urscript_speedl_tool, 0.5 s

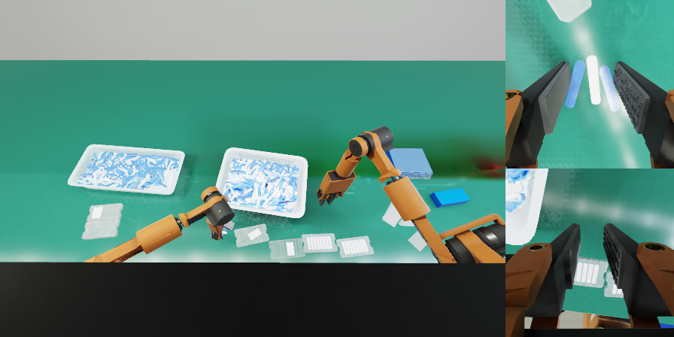R 264 810 370, 0 100 0, 98 0 19, 21. L -120 932 298, 0 100 0, -36 0 -93, 40. Base. Camera 944, 0 85 53, 100 0 0

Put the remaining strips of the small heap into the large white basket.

speedl(in_tool([0.000, 0.000, 0.000, 0.00, 0.00, 0.00]), a=5) # right
rq_move(177) # right
speedl(in_tool([0.001, -0.001, -0.004, 0.00, 0.00, 0.00]), a=5) # left
rq_move(169) # left
set_base([0.000, 0.000, 0.000])
